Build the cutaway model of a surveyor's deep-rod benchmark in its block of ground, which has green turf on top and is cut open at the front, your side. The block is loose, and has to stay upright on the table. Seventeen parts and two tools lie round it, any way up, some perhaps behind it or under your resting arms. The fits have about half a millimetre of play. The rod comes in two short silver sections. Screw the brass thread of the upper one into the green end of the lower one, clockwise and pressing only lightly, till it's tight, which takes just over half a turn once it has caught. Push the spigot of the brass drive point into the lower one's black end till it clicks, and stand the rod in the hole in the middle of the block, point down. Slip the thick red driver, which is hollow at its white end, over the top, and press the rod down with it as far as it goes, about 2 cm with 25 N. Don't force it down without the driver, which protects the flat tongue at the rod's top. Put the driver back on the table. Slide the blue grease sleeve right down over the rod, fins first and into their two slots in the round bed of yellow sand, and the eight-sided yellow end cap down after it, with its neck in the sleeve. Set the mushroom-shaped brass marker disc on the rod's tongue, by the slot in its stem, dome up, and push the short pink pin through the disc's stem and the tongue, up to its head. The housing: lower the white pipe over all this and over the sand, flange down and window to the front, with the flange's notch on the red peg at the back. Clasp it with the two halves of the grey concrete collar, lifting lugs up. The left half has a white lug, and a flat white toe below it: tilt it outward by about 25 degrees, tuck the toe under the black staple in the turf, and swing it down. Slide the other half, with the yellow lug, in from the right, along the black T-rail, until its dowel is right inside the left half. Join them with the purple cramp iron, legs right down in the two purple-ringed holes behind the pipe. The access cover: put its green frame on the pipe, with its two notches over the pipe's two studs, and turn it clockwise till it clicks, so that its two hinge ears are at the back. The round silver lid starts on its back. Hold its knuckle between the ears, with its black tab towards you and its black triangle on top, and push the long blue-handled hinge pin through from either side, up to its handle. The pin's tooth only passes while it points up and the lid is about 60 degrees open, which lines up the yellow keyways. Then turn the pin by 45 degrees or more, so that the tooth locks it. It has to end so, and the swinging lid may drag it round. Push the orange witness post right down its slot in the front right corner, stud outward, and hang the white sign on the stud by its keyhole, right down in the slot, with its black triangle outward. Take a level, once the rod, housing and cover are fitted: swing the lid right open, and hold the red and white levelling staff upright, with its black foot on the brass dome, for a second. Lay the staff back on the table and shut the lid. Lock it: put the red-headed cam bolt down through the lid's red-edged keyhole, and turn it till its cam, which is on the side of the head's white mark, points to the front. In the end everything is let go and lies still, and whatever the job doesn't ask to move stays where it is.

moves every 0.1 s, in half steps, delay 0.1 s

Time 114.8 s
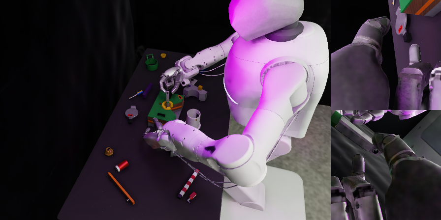C546 R502713482494526404600500493025e600687553 L483725439499535594450581469043e548653347

L483514494472534541500e485494511
L485514494471534538500e485494511
L485514494471534538500e485494511
L486516491469536537500e484492513
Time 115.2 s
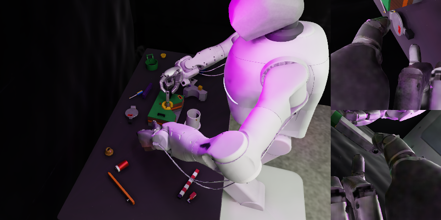C546 R502713482494526404600500493025e600687553 L479728437508556583421555471043e545652350

L487518489467538537500e484492513
L486518486468538535500e484492513
L487518484468538533500e485490511
L487520482466538532500e485490511
